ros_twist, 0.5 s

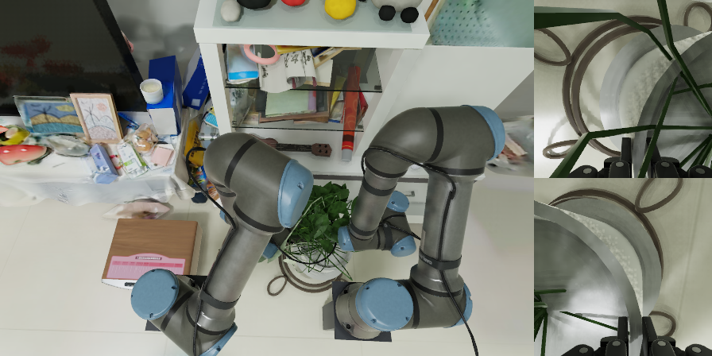R 261 -318 253, -15 23 -96, 7 -97 -24, 15. L 248 -119 255, -6 -25 -97, 7 -97 24, 15. Camera -87 2 1426, 47 2 -88, 4 -100 0

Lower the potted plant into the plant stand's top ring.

right_twist: {linear: {x: -0.005, y: 0.021, z: 0.000}, angular: {x: 0.00, y: 0.00, z: 0.00}}
right_gripper: {position: 0.000}
left_twist: {linear: {x: -0.005, y: 0.021, z: 0.000}, angular: {x: 0.00, y: 0.00, z: 0.00}}
left_gripper: {position: 0.000}
